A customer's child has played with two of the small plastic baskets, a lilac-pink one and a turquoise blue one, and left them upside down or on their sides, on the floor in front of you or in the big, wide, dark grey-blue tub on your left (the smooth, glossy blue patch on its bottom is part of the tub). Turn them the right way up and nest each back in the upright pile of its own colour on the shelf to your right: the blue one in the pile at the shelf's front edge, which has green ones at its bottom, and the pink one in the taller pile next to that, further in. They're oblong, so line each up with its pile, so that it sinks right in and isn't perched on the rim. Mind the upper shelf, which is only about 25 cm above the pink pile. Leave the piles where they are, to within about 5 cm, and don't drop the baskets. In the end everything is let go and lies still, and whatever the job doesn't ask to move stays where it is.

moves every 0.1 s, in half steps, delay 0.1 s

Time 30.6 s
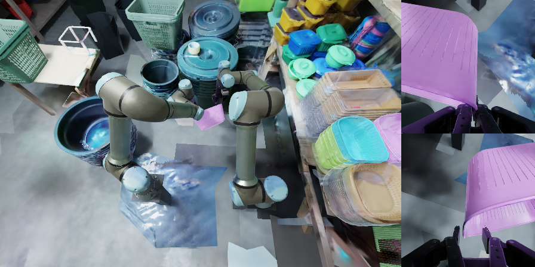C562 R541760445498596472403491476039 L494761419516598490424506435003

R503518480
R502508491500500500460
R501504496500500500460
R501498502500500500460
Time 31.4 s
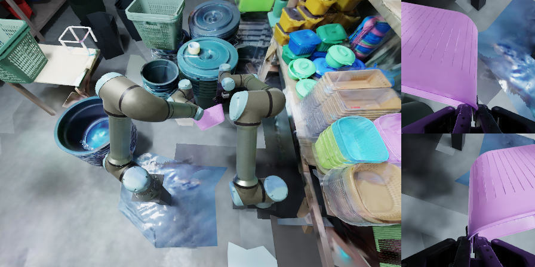C562 R542762443498596472403491477004 L494762419516598490424506435003

R495502497500500500495 L502500501
R495502497
R495502497
R495500497
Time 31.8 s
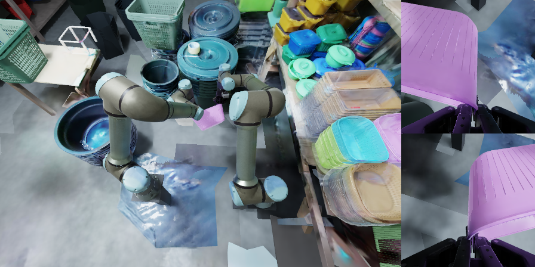C562 R542763443498596472403492477004 L494762419516598490424506435003

R493500498
R495500497
R495500497
R495500497
R495500497
R495500497
R495500497
R495500497
R495500497
R495500497
R495500497
R495500497
R495500497
R495500497
R495500497 L504500501500502500536
R495500497 L504500501500502500536
R495500497 L502500501500502500536
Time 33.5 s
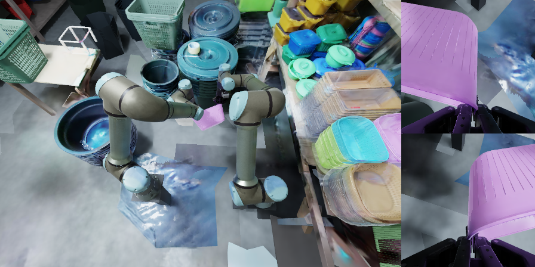C562 R542763443498596472403491477004 L494761419516598490424506436015

L500502500500500500525
L500502500500500500512
hold
hold
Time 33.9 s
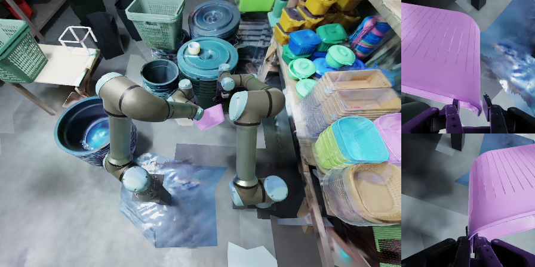C562 R542763443498596472403491477004 L494762419516598490424506436039

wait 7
L493488506
L487476514
R508514491 L468444534
R516526483 L456422550
R546498472512506499496 L431408562502496499500
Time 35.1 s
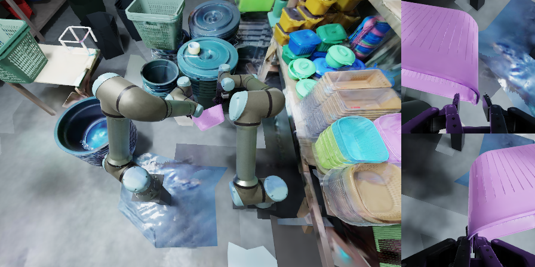C562 R543765441498596472403491477004 L489754423516598490423505436039

R571456471525512499496 L418412561502490499500
R594406466537518498496 L392430559502482499500
R599386469541520496496 L378444554500476500500
R606372469543524496496 L371460544500474500500
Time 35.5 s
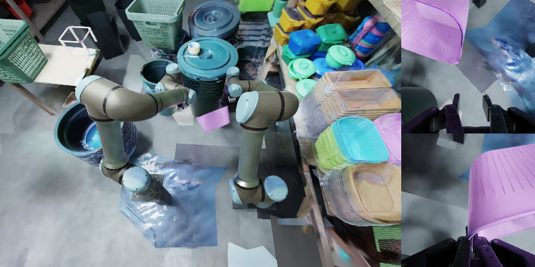C562 R557753435498599490401496484004 L472742433516598491430505429039

R606372469544524495496 L375460536502476499500
R606374469544524495496 L395468525502480499500
R605374467544522495496 L412470519502482499500
R606372469543524496496 L443480512500488500500
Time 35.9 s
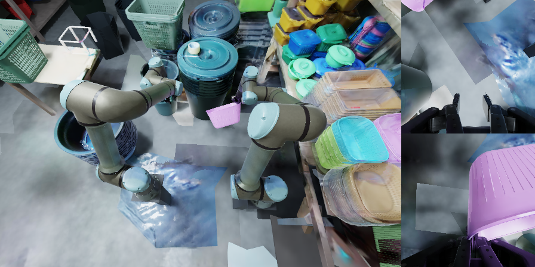C562 R575730430501598518400501499004 L452737438517598494440506420039

R605372467543524496496 L461484509502492499500
R605372467543524496496 L483490505
R605372467544522495496 L493494504
R605372467544522495496
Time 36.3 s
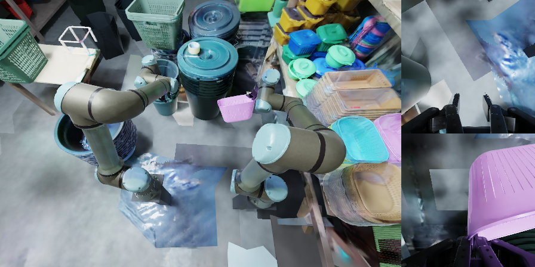C562 R594707424508590543401502514004 L447735439518598495443506418039

R605372467544522495496
R605372467543524496496
R605372467543524496496
R604372465543524496496
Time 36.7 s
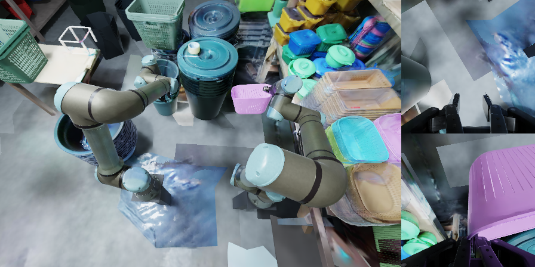C562 R613684418518575563404499528004 L447735439518598495443506418039

R606372465544522495496
R606372463544522495496
R608374462543524496496
R609382458538524495496
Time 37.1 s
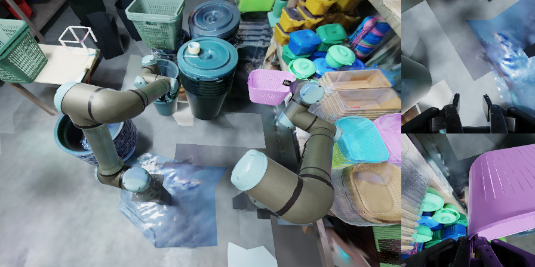C562 R632661411529555578409492540004 L447735440518598495443506418039

R610390455536526496496
R613402450534526494496
R613410446532526495496
R612426442527526494496
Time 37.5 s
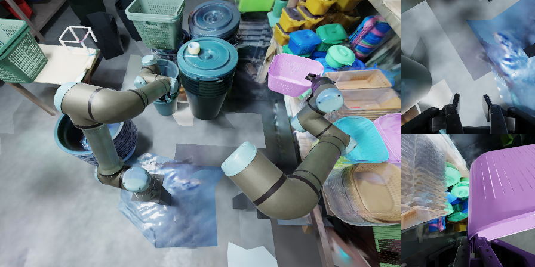C562 R652643402544537582416484552004 L447735440518598495443506418039

R610434441524526495496
R606448442520526496496
R603456441516524497496
R601468439512524497496
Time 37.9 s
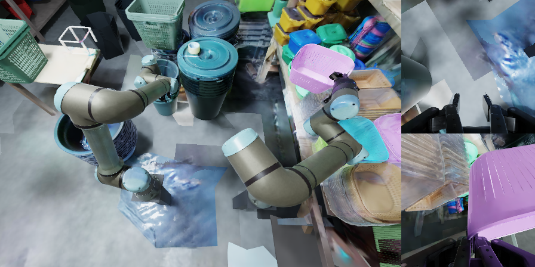C562 R671633392557525578425478562004 L447735440518598495443506418039

R602472437510524497496
R603482432508526498496
R605486430508526498496
R605494425506526498496
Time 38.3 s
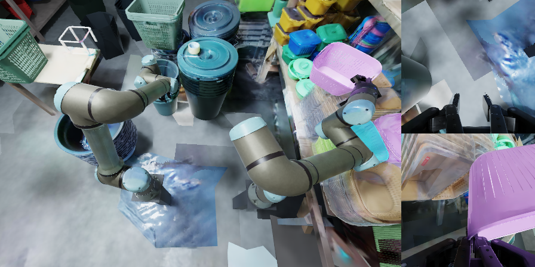C562 R689629380569520569435476572004 L447735440518598495443506418039

R607500423504526499496
R601506412502528499496
R595508404500528500496
R586508394500528500496
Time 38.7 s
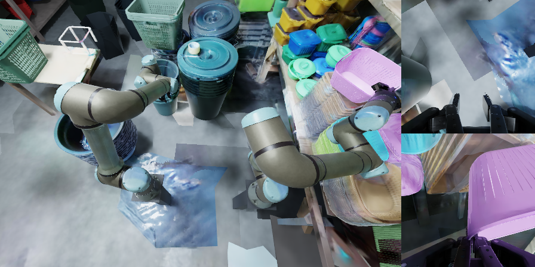C562 R707630365580519557447475581004 L447735440518598495443506418039

R583508390500528500496
R577510386499528498496
R575512384500528500496
R567512380500526500496
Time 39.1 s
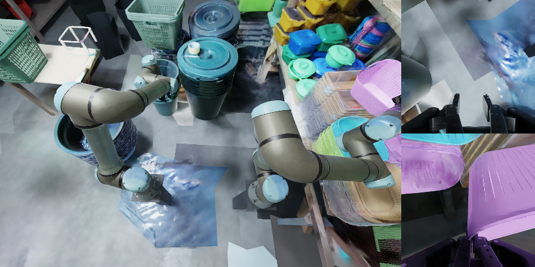C562 R721632345588518543462475589004 L447735440518598495443506418039

R563512380500526500496
R555510375499526498496
R551512375500528500496
R542510381500526500496
